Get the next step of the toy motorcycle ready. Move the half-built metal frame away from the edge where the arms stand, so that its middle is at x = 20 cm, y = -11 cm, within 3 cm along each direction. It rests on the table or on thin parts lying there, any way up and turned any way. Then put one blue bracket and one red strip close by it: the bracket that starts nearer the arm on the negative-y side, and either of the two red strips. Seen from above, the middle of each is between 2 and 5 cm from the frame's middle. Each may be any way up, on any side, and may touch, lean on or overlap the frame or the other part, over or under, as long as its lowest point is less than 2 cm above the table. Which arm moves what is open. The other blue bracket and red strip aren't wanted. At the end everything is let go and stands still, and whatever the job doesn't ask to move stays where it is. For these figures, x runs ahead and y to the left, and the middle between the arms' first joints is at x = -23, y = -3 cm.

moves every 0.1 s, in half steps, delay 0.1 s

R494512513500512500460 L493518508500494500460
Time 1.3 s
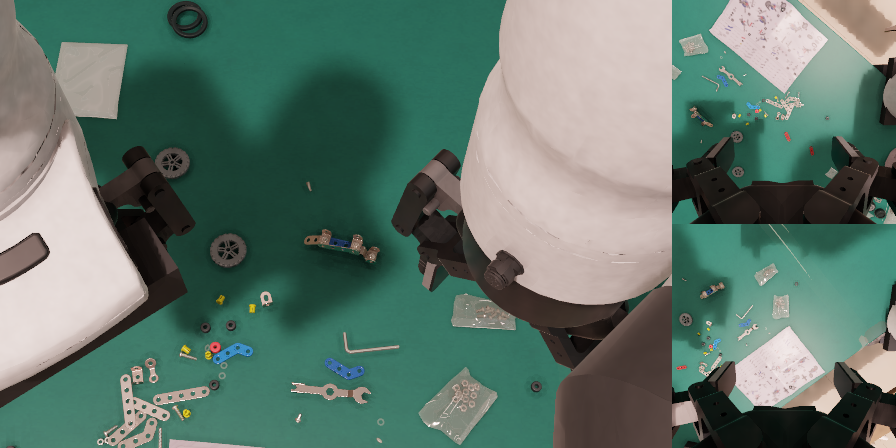C565 R522617289500600500573500432085e609531210 L465618291499600500418499443085e369531223

R489524528500524500460 L484534516500490500460
R479550552500540500460 L470570534500482500460
R470570572498550499467 L457602549500478500460
R462596591497554497476 L444636562500474500462
R454612603495556496485 L436658568501474503471
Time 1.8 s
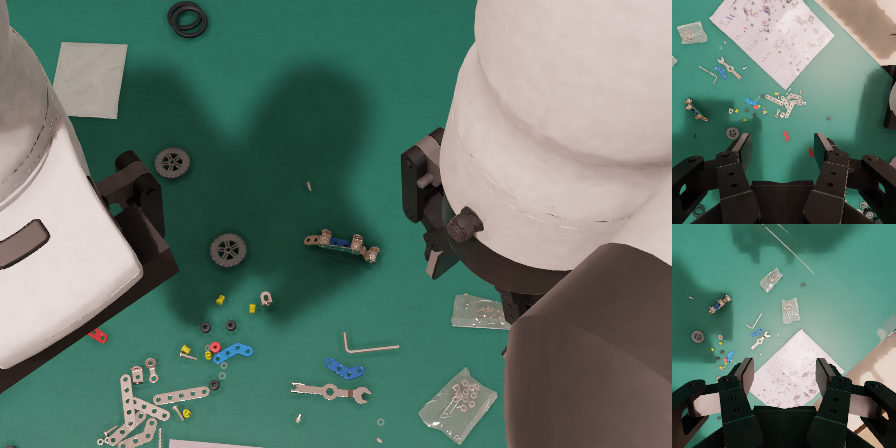C565 R520622296498600502560502420050e603528215 L462626295500600499422500437050e371530224

R446622611495558496495 L434670567501474503480
R442628614495558496500 L436676563501474503489
R441634611495558496500 L441680559501474503500
R442636608494558498500 L445684554499474504500
R446644602496558499500 L456670545498474506500
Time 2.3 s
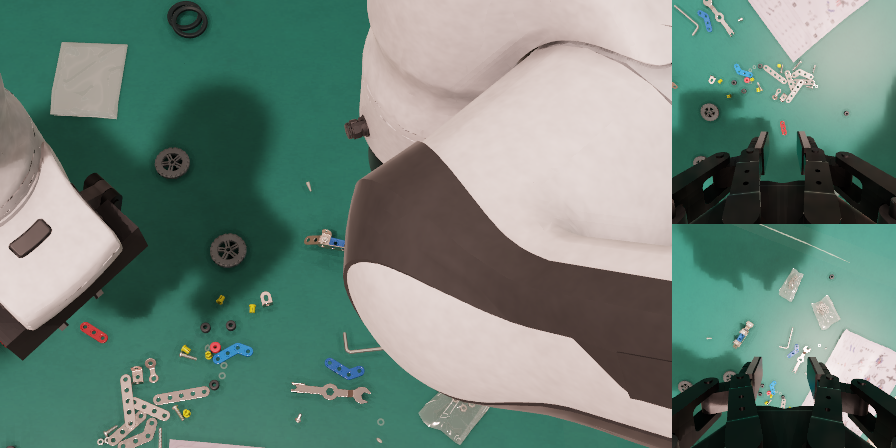C565 R512643315499600501529502404040e582524236 L451654307502600500433502425026e385525234

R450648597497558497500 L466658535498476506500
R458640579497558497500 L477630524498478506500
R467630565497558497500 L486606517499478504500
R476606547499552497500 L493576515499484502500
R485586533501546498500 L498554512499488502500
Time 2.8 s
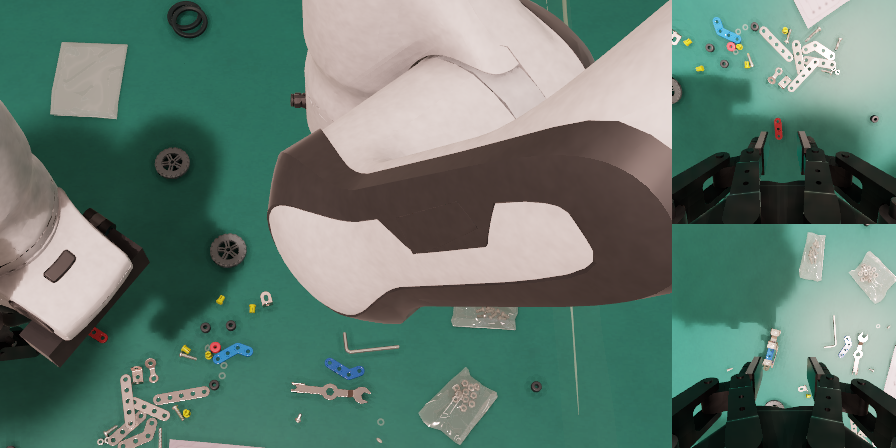C565 R505667329499600500493500400040e564530259 L445678311500600500444500417026e405524255

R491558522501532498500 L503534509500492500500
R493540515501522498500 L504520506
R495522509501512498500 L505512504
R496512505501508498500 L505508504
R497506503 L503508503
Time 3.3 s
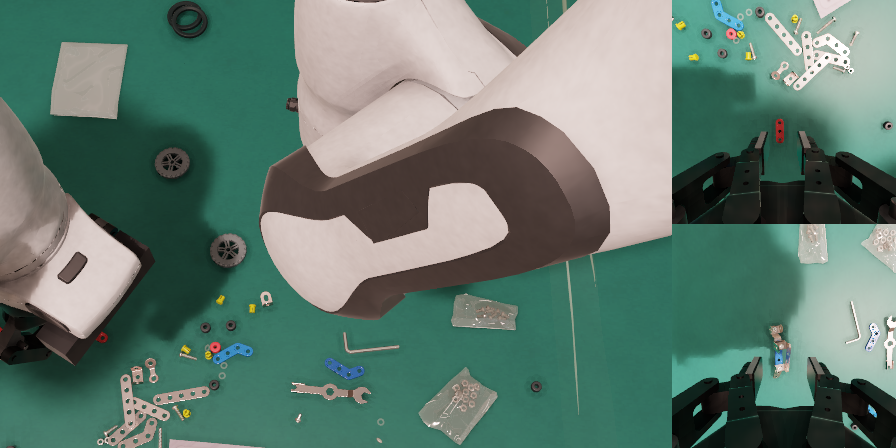C565 R504677332500600499477499403040e558535267 L445682312500600500447500415026e411526261

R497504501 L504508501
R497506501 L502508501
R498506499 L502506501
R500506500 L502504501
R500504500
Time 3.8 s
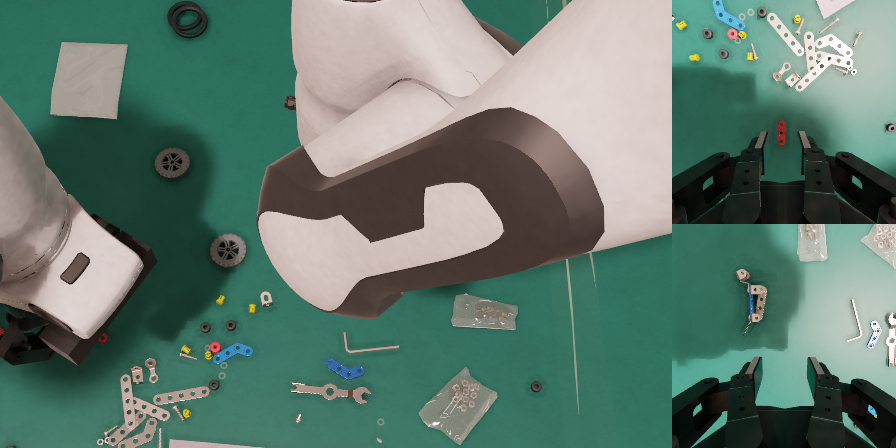C565 R503677332500600500475500403040e557535267 L445683312500600500448500415026e412527261

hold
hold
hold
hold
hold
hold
